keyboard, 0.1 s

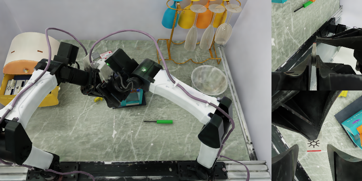R -64 727 403, -56 81 17, 45 13 88, 50. L -91 724 423, 82 57 9, 57 -80 -17, 6. Camera 960, 3 85 52, 100 -3 0

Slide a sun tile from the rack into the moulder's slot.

R> s1 L> x6
